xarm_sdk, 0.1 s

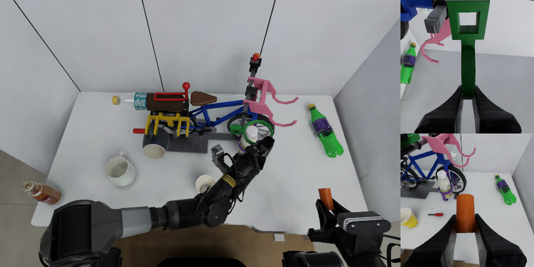R 125 -294 293, 88 9 -47, 10 -99 0, 24. L 261 -159 343, 74 -67 6, 1 10 100, 12. Camera 1 -6 850, 49 2 -87, 3 -100 -1
right.set_servo_cartesian([125.0, -294.2, 293.3, -179.4, -62.3, 5.4])
right.set_gripper_position(200)
left.set_servo_cartesian([261.2, -159.1, 342.5, 86.8, 4.7, 47.7])
left.set_gripper_position(99)

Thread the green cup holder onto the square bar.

right.set_servo_cartesian([125.0, -294.2, 293.3, -179.4, -62.3, 5.5])
right.set_gripper_position(80)
left.set_servo_cartesian([257.6, -164.7, 328.8, 87.3, 2.2, 48.1])
left.set_gripper_position(0)
